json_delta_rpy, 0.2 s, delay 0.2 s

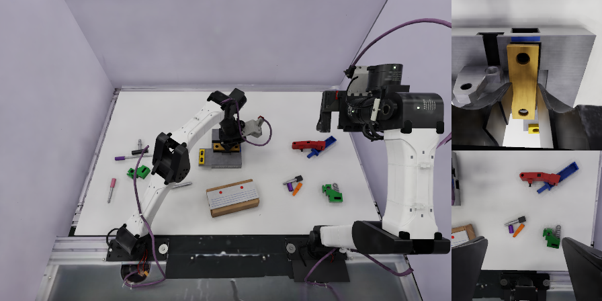R 277 -307 343, 63 -1 -78, 0 -100 1, 90. L 389 -9 59, -7 -29 -96, -100 -1 7, 32. Camera -109 13 853, 51 -1 -86, -1 -100 1

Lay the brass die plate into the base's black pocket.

{"left": {"position": {"x": 0.0, "y": -0.4, "z": -0.7}, "grip": 0.00}}
